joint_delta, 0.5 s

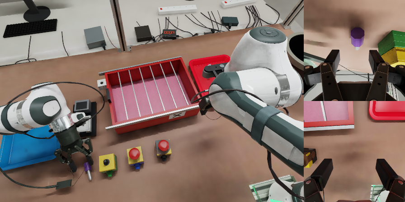R joints -42 -42 70 -144 44 118 -1, 367 -308 193, 0 -1 -100, -2 -100 1, 82. L joints -22 27 -4 -122 -24 108 -21, 300 260 55, -69 -11 -71, 17 -99 -2, 56. Camera 143 -7 790, 47 -10 -88, -22 -98 -1

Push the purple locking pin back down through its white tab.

R502503499501499500500501 L523513479508498506503499
